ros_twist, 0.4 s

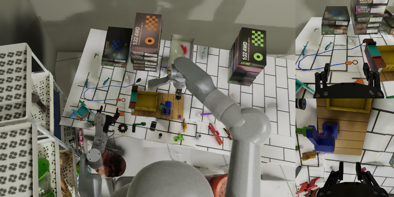R 544 -100 134, 3 -5 -100, 100 1 3, 26. L 459 229 125, 96 -13 -27, -13 -99 0, 69. Camera 68 54 1236, 38 -1 -93, 2 -100 2

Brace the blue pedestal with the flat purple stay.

right_twist: {linear: {x: -0.008, y: -0.142, z: -0.004}, angular: {x: -0.34, y: 0.01, z: 0.08}}
right_gripper: {position: 0.027}
left_twist: {linear: {x: 0.000, y: 0.000, z: 0.000}, angular: {x: 0.00, y: 0.00, z: 0.00}}
left_gripper: {position: 0.069}
